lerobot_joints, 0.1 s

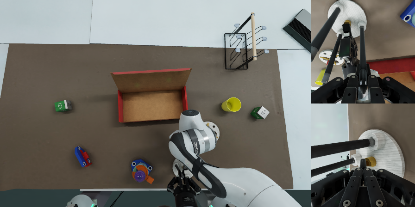R joints 18 16 11 -126 17 93 -72, 246 -167 34, -79 -5 -61, 61 3 -79, 0. L joints -65 0 -13 -123 38 129 89, 258 -119 176, 51 -4 -86, 10 99 1, 13. Camera 458 11 882, 15 -2 -99, 1 -100 2
{"right_j1.pos": 17.8, "right_j2.pos": 15.6, "right_j3.pos": 10.6, "right_j4.pos": -126.1, "right_j5.pos": 17.4, "right_j6.pos": 93.5, "right_j7.pos": -71.8, "right_grip.pos": 0, "left_j1.pos": -65.1, "left_j2.pos": -0.3, "left_j3.pos": -12.7, "left_j4.pos": -123.4, "left_j5.pos": 38.3, "left_j6.pos": 128.6, "left_j7.pos": 89.3, "left_grip.pos": 15}

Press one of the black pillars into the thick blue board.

{"right_j1.pos": 17.8, "right_j2.pos": 16.4, "right_j3.pos": 10.5, "right_j4.pos": -126.5, "right_j5.pos": 17.1, "right_j6.pos": 95.0, "right_j7.pos": -72.1, "right_grip.pos": 0, "left_j1.pos": -65.4, "left_j2.pos": -2.8, "left_j3.pos": -12.7, "left_j4.pos": -120.7, "left_j5.pos": 34.8, "left_j6.pos": 125.0, "left_j7.pos": 93.5, "left_grip.pos": 0}
